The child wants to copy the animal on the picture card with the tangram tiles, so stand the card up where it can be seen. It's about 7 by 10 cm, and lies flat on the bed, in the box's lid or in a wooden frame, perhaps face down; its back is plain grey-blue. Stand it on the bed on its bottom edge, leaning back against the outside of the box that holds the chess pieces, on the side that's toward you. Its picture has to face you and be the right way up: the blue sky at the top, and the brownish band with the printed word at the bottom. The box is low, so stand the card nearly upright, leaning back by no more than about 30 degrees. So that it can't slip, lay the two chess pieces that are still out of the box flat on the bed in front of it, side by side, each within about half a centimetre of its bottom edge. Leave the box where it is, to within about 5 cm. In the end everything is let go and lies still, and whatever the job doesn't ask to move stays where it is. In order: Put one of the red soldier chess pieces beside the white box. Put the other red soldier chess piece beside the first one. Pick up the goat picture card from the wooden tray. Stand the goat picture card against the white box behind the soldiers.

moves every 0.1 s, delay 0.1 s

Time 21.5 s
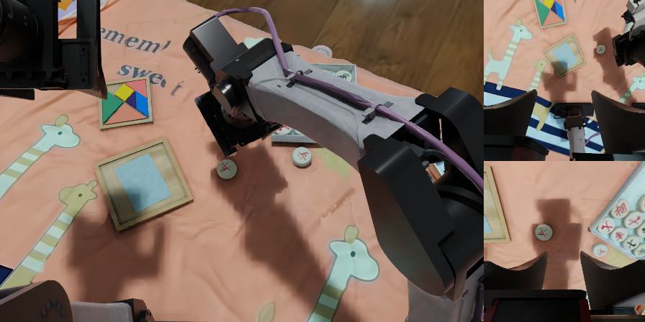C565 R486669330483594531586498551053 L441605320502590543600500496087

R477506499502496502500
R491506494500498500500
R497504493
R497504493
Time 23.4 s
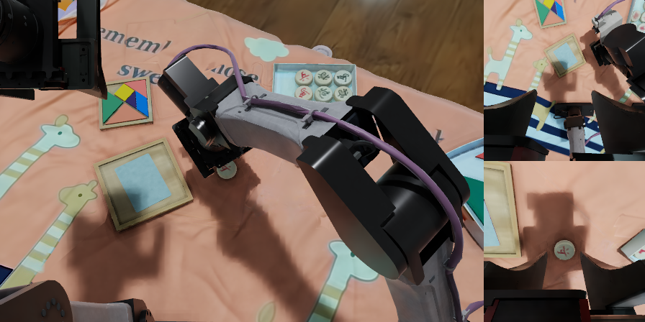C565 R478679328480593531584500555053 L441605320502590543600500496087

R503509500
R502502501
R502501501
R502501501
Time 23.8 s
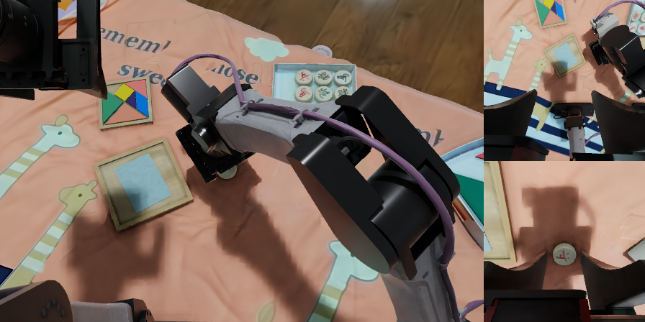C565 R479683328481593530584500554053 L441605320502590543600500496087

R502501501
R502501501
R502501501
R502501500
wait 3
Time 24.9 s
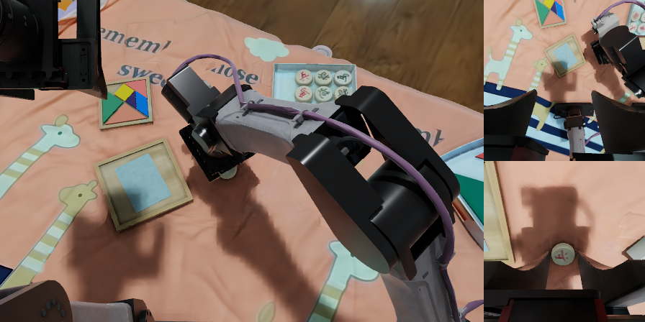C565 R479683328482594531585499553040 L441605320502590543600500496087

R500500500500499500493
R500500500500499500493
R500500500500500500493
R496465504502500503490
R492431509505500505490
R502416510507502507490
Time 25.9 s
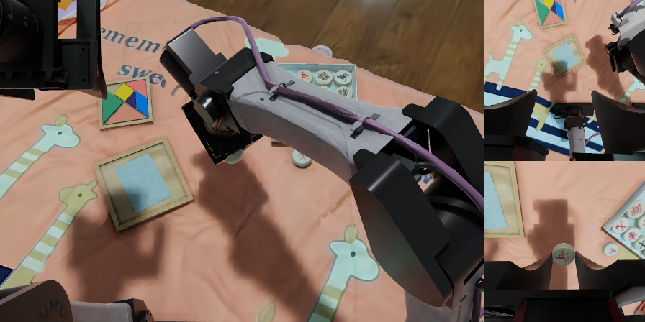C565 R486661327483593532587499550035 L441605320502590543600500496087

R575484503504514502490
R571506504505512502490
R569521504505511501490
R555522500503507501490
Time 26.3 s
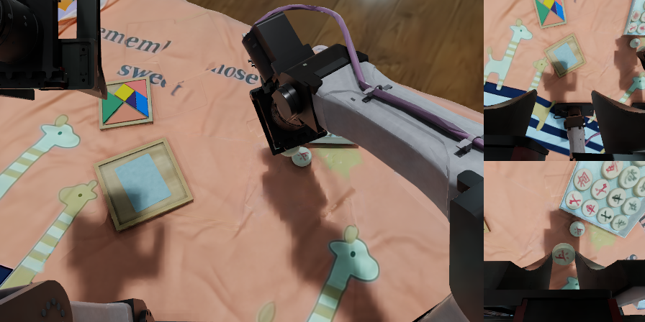C565 R510661328488592538594499533035 L441605320502590543600500496087

R539515499503504501490
R519508500501500501490
R509507499498498501490
R503502501
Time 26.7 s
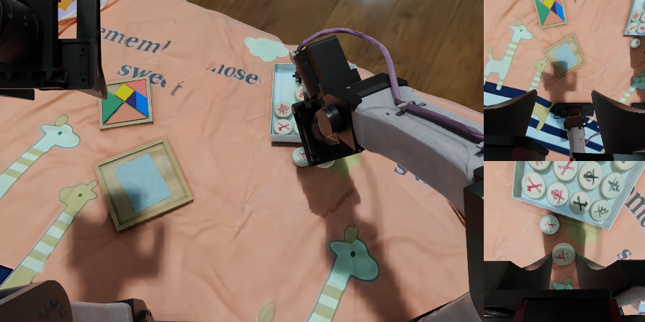C565 R523670326493592538597497526035 L441605320502590543600500496087

R502502501
R501499501
R501498502
R502498501
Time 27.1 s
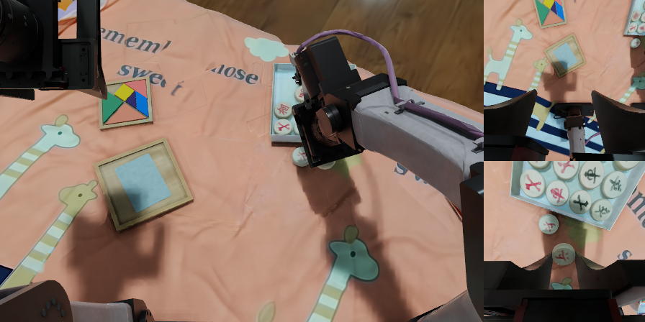C565 R523671326493593537596497527035 L441605320502590543600500496087

R502498502
R501498501
R500498501
R499498501
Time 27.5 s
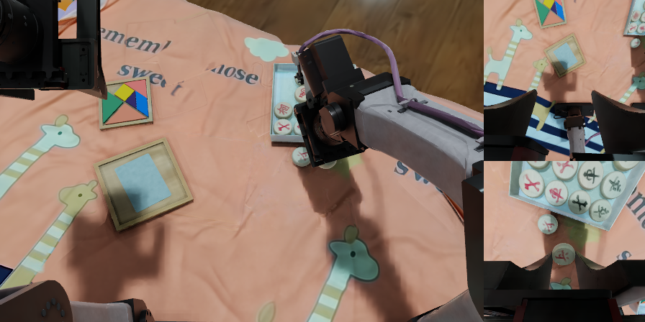C565 R524671326492593536596498527035 L441605320502590543600500496087

R500498501
R500498501
R500498501
R500498501
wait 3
R502505505
R504512509
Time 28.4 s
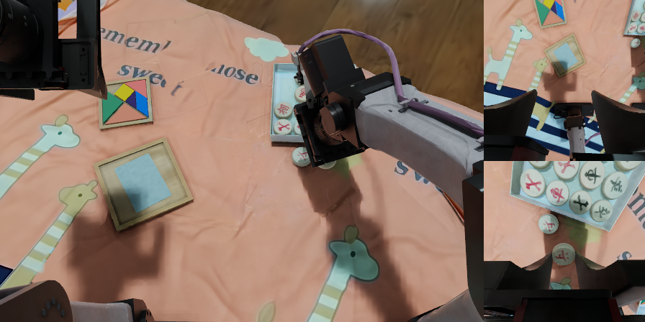C565 R524671327491593536596498528035 L441605320502590543600500496087

R506524512
R508535511496500498490
R507534505495499498490
R504526502495499498490
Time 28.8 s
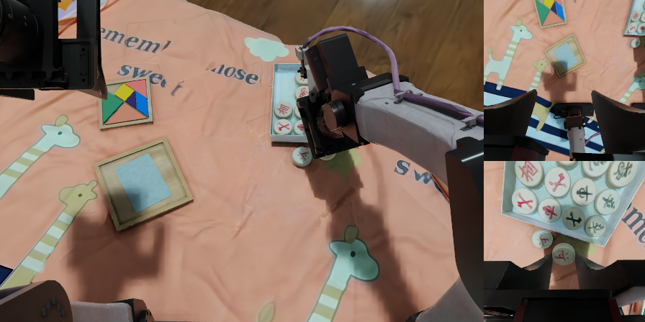C565 R525676333491592539596498526035 L441605320502590543600500496087

R501514500497499499490
R500509499
R500506499
R500506499
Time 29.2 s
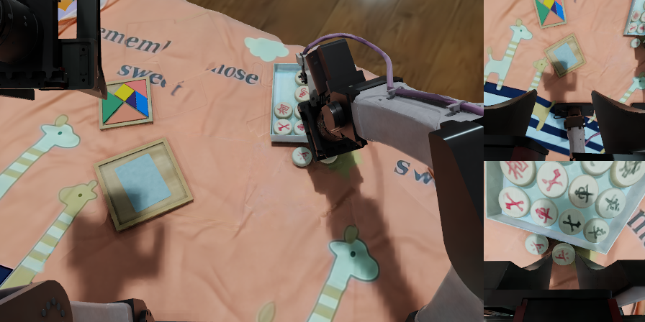C565 R526680333492592537596498527035 L441605320502590543600500496087

R500506499
R500505499
R500503499
hold
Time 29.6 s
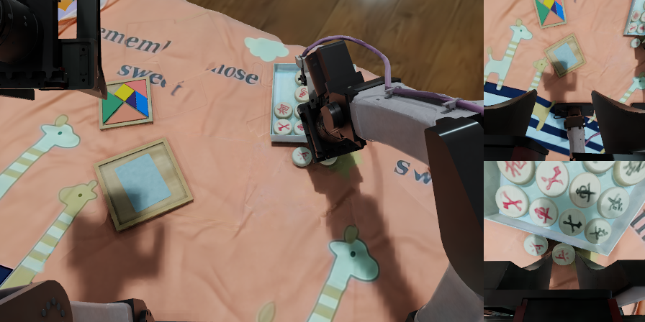C565 R526681333492593536596498527035 L441605320502590543600500496087

hold
hold
R500500501500500500514
R500500501500500500510
R500500501500500500507
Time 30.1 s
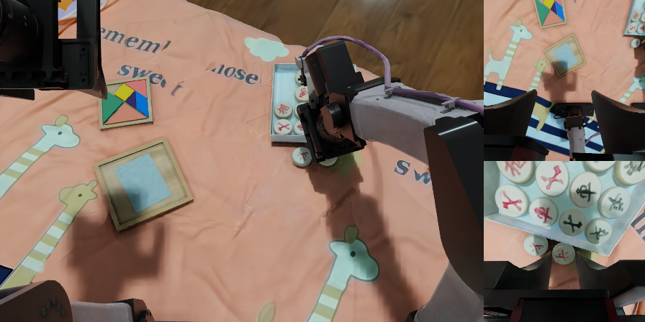C565 R526682332492593536596498527042 L441605320502590543600500496087

hold
hold
hold
R499473504503500501500 L500504498503498501500
R497447507506500502500 L501509496507495502500
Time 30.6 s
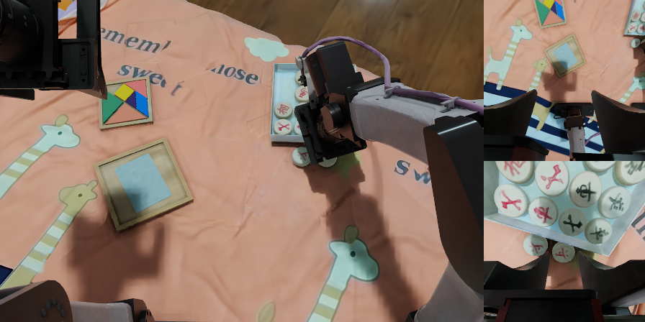C565 R526682332492593535596498527046 L441605320502590543600500496087

R498443507505500502500 L501531496509489504500
R497448509505500502500 L501547496511483506500
R498469505 L500564496509478506500
R499485501 L497573497508474506500
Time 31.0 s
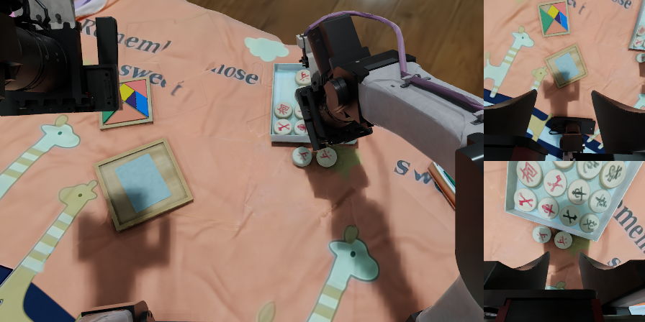C565 R526669333492593535596498527046 L442617322495584554600504504087

R499488501 L495576498508471506500
R499488502 L493576498509470507500
R499488502 L492576497508470508500
R499488502 L490577496506471508500
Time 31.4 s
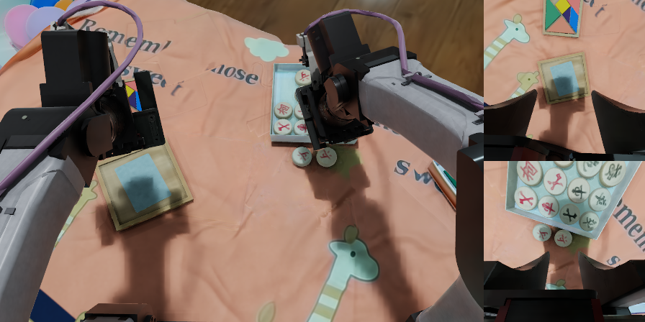C565 R526669332492594534596498527046 L444645323477578559596508527087

R499489502 L489559496505475507500
R499491502 L489543494503479506500
R499495501 L491518496504486505500
L493506498504491503500
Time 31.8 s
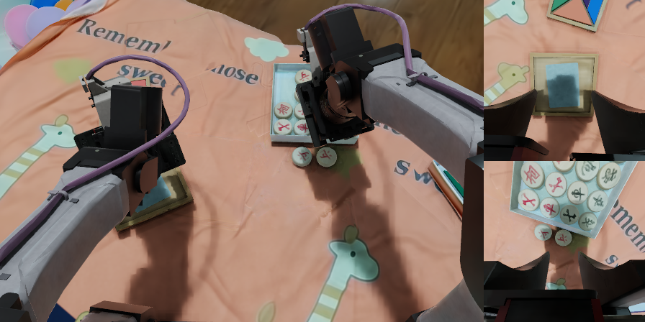C565 R526666333491593537596498527046 L443665323460573555587512547087

L495501498503494503500
L496500499502496502500
L497500499501497502500
L497500499
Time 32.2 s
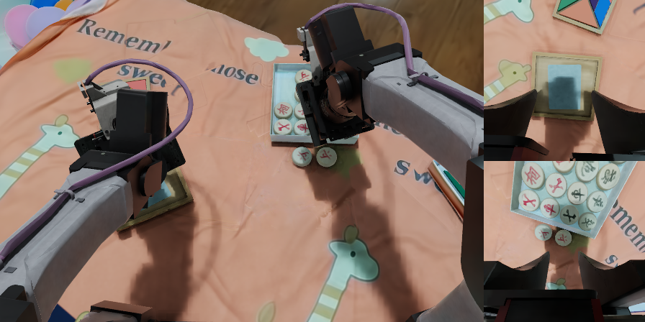C565 R526666333491593536596498527046 L442665323457572555586512550087

L498501499
hold
hold
hold
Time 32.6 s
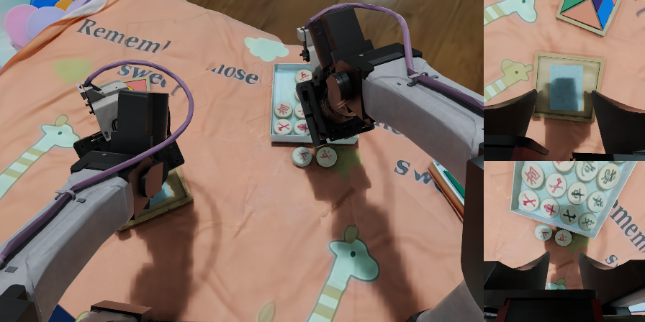C565 R526666333491593536596498527046 L441665322455571555584513552087

hold
hold
L500509501
L499517501
L497530498499501499500
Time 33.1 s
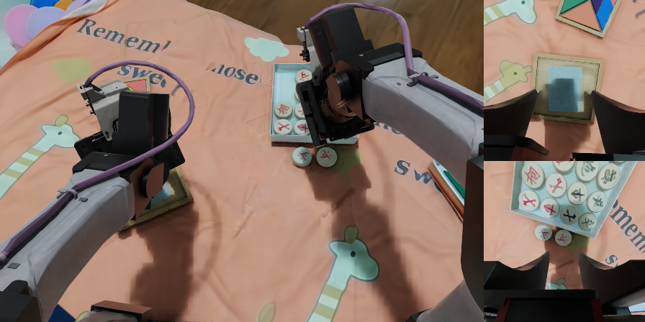C565 R526666333491593536596498527046 L441666323455570556584512552087

L496538497
L497533496497501499500
L496525495496501499500
L498511498
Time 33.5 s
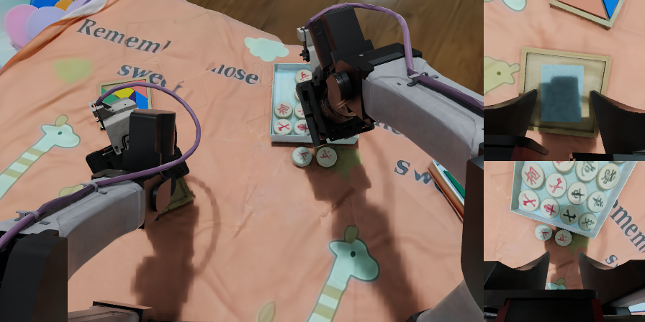C565 R526666333491593536596498527046 L441677323455570556584512553087

L499504499
L499505497497502499500
L499505497497502499500
L499505497497502499500
L499505497498502499500
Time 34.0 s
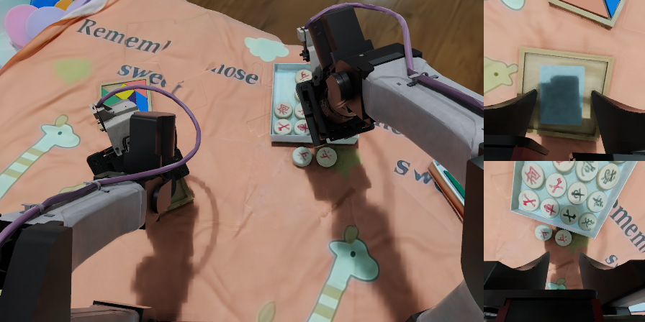C565 R526666333491593536596498527046 L441677323455569557584512553087

L500505497
L500505496
L500504496
L500504496
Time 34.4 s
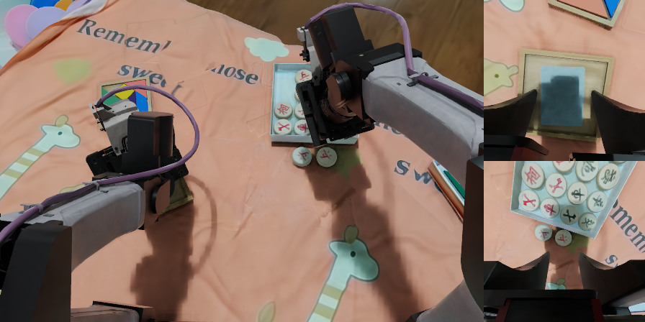C565 R526666333491593536596498527046 L440678324456569557585512551087

L500503497
L500503497
L500503497
L500503497498499499475
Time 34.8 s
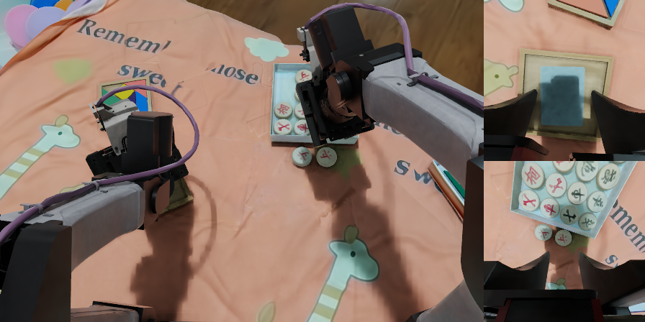C565 R526666333491593536596498527046 L440678324456569557585512551087

L500503497498499499475
L502503497499499499486
L502503497499500498494
L502503497499500499494
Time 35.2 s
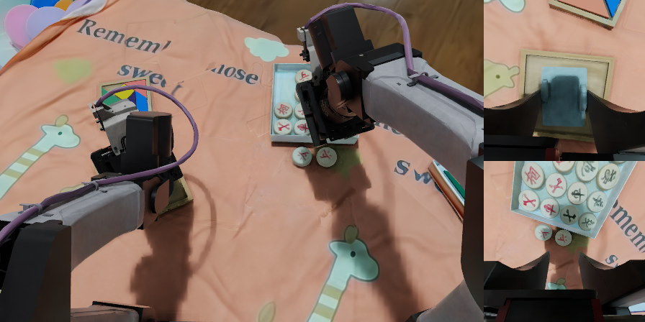C565 R526666333491593536596498527046 L440678323456569557585512551069

L502503497499500499494
L503487504502500498504
L503472511505500498500
L503458512506500498500
L502447516509500499500
L507440529516499495500
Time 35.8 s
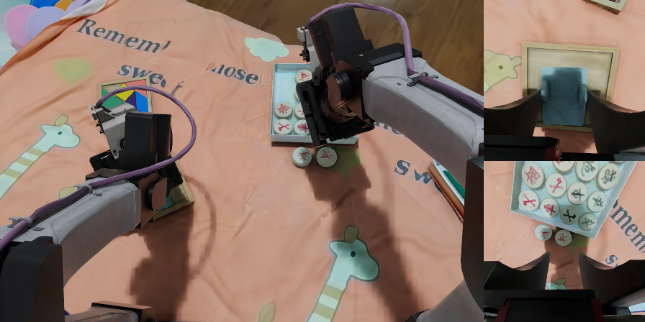C565 R526666333491593536596498527046 L441675318458576550586515549069

L512440537520498491500
L533437551527498475500
L551431563534499461500
L569424568534501447500
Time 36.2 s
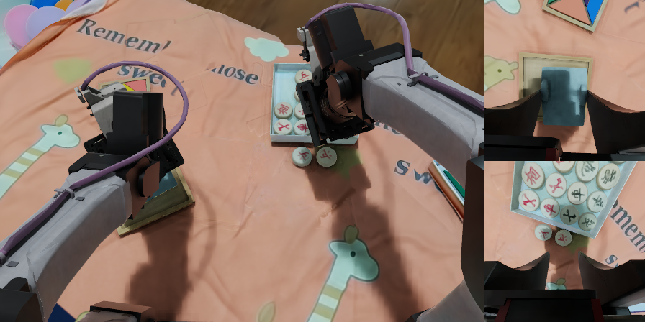C565 R526666333491593536596498527046 L449664328472574562585489551069

L580420565531504439500
R498493499502497503540 L584412552527509435500
R497487498504494506540 L584408540522514433500
R491468493510486514525 L578417519514519435500
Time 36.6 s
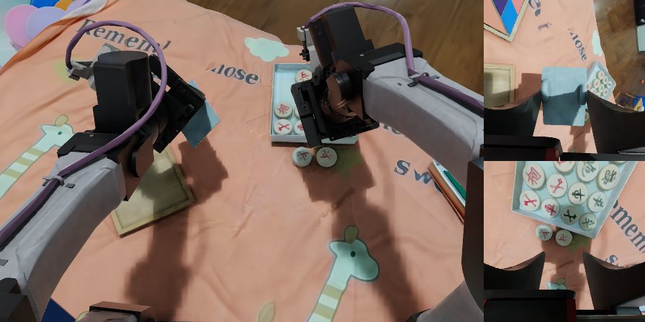C565 R525665333490592537596499528073 L469649343511561579565436540069

R488454490515479521500 L572426502508523438500
R483440488519473528500 L563435485502529443500
R478435487521468532500 L555443471498534447500
R474435483522464534500 L543460459492538456500
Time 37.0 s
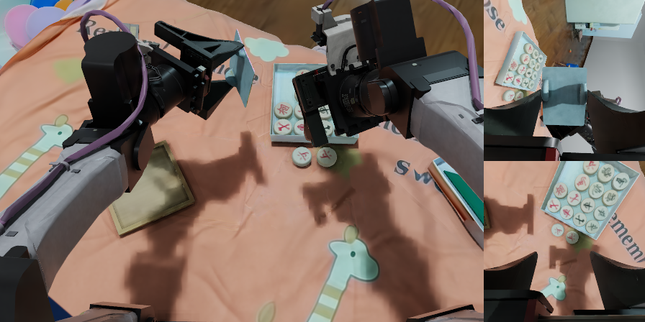C565 R523645331459576551587515548086 L492627346563524574513403520069

R471435480522462534500 L535470451489541463500
R470436478522462534500 L522479455490535474500
R470435478522462534500 L514485462491528483500
R475448480517469528500 L507487475495517491500
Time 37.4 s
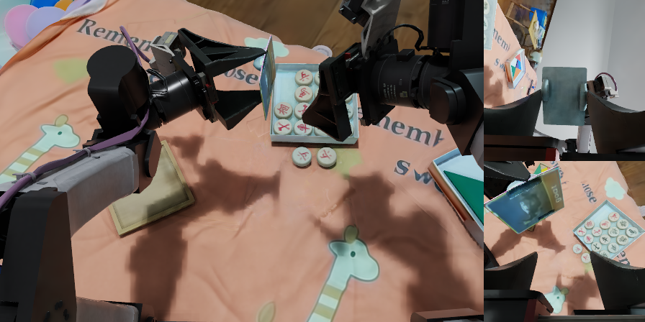C565 R518627328427548548564524573086 L500622335587506549491405529069

R480459481512475522500 L503486487500509495500
R488475485507483514500 L501486494504504498500
R493487489503490508500 L500488499506501499500
R497494494501494504500 L500488501507500500500
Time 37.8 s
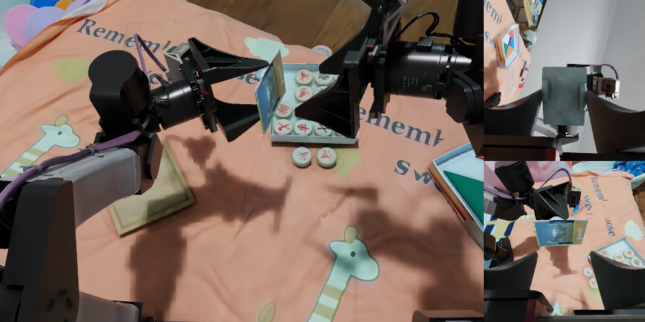C565 R513615324410525535541524588086 L501622330593504538489408538069

R499497498501497502500 L499489502507499500500
L499489502507499500500
L500490502506499500500
L500492502505499500500
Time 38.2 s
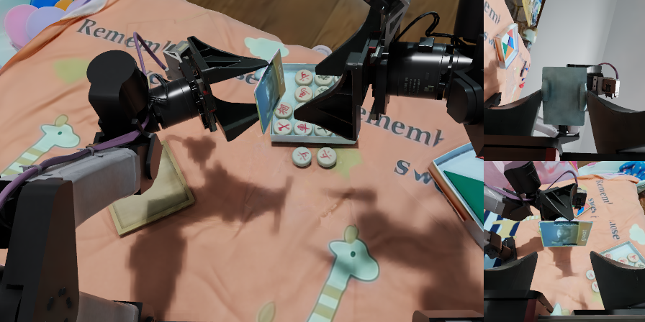C565 R512614323408523532537524589086 L501621330593503537488407535069

L500492502504499500500
L500493502504499500500
R500501502 L500494502503499500500
R500501502 L500494502503499500500
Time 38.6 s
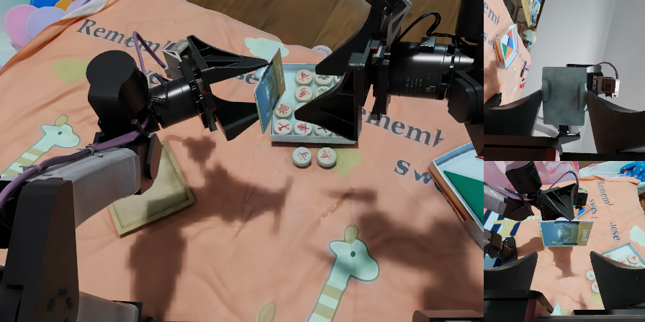C565 R512614323408522532537524590086 L501621330593502537488407534069

R500501502 L500494501
R500501502 L500495501
R500501502 L500497501
hold
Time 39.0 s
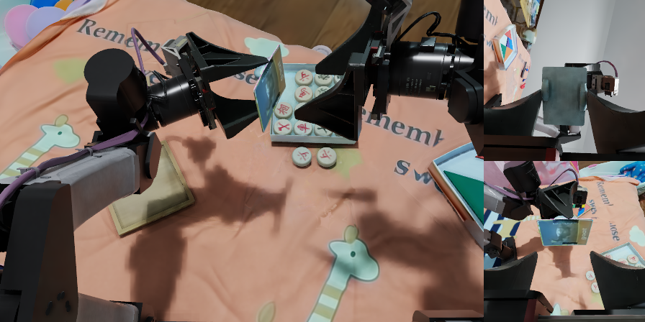C565 R512614323408522532537524590086 L501619330593501537488406532069

hold
hold
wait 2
R499500499507499497500
R497500499513498494500
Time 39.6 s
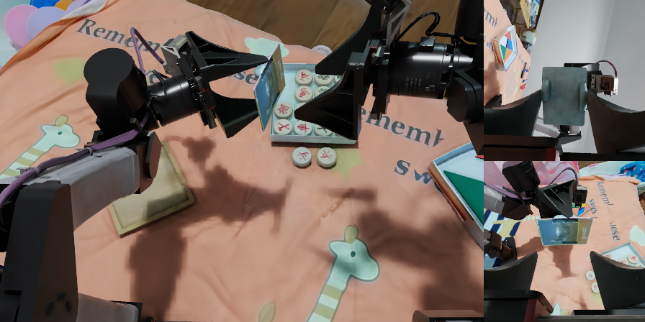C565 R512614323408522532537524590086 L501619330592501538488406532069

R494501496528495487500
R491502493541493481500
R487503490552491476500
R488506492557491474500
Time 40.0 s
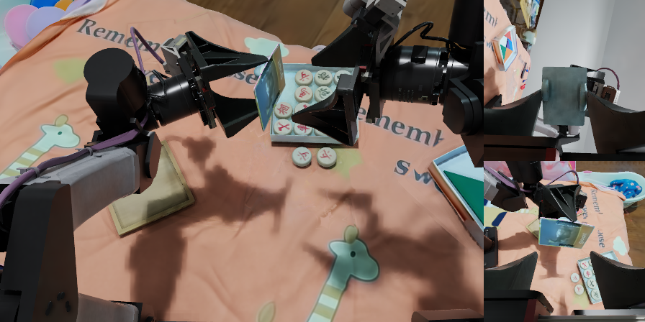C565 R509613322409523533531486594086 L501619330592501538488406532069

R490509494558492472500
R492511495558493471500
R492510497557494471500
R493509498556494472500
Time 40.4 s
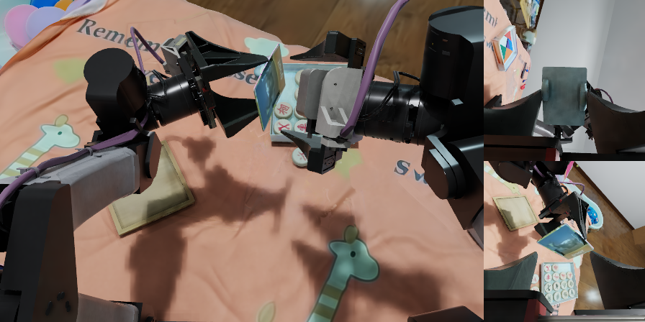C565 R505613320410524537513434574086 L501619330592501538488406532069

R496509499545496476500
R499510499535498480500
R501508500522500487500
R502508499512501492500
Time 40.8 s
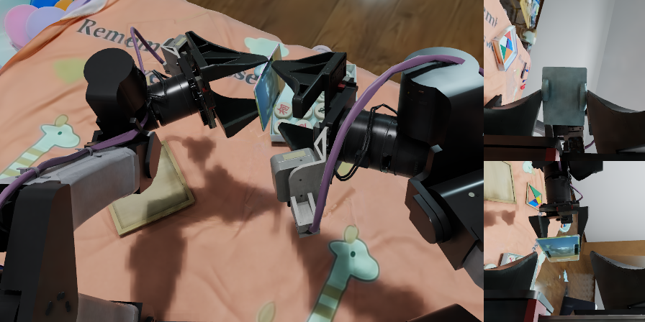C565 R503614319413525542492408537086 L501619330592501538488406532069

R502507499505501495500
R501507497502501497500
R501507497
R501508496
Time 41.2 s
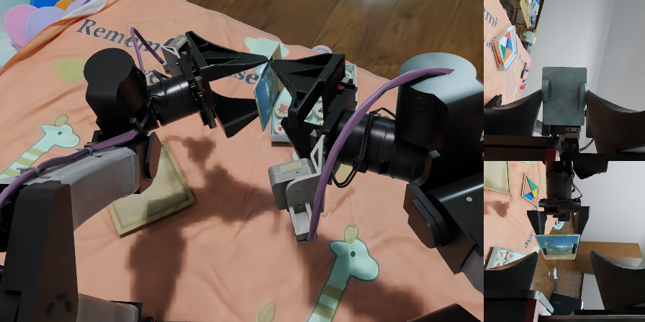C565 R503614320414525544488405530086 L501619330592501538488406532069

R501506497
R500504498
R500503499
R500503499
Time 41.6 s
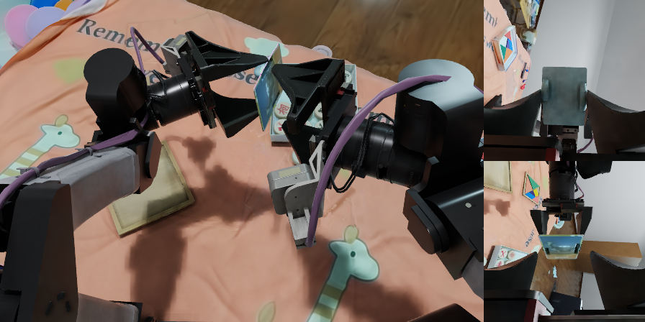C565 R503615319414526544487405530086 L501619330592501538488406532069

hold
hold
hold
R493502500
R486504501
